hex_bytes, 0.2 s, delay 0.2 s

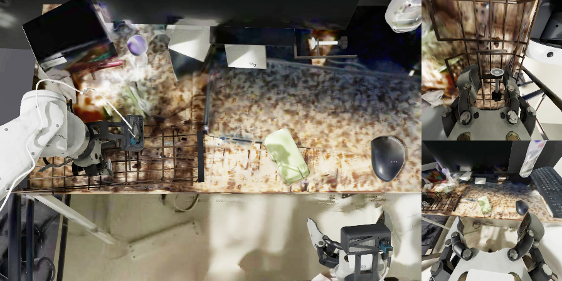R 233 857 141, -9 30 95, 100 2 9, 120. L -223 1023 286, 25 97 2, 10 -1 -100, 49. Camera 1055, 0 95 31, 100 0 0

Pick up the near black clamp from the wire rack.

8008008008008008000009337F2767849833655F1C
